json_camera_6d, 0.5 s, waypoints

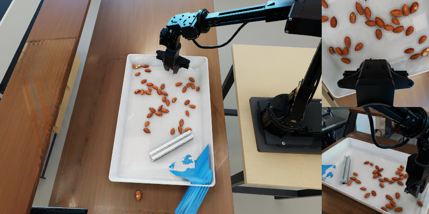R 35 -120 625, 1 45 90, -92 -35 18, 17. Camera 541, 0 -44 -90
{"arm": {"position": [0.035, -0.120, 0.625], "rotation": [-0.397, 0.823, -0.406, -0.918, -0.353, 0.183], "gripper": 0.017}}

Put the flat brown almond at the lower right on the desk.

{"arm": {"position": [0.033, -0.118, 0.599], "rotation": [-0.377, 0.831, -0.408, -0.926, -0.337, 0.168], "gripper": 0.002}}
